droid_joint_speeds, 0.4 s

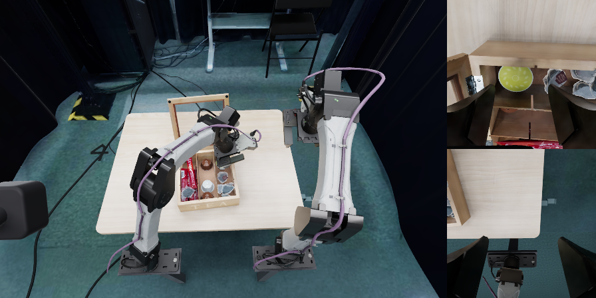R joints -11 87 110 -88 -4 -9, 277 -275 298, 43 -1 -90, -1 -100 1, 86. L joints -36 118 100 -55 12 46, 354 -42 96, 12 -35 -93, -99 -12 -8, 66. Camera -133 -29 884, 56 0 -83, -3 -100 -1

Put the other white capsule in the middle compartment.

[0.00, 0.00, 0.00, 0.00, 0.00, 0.00, 0.00, 0.01, 0.06, -0.14, 0.13, 0.03, 0.00, 0.23]
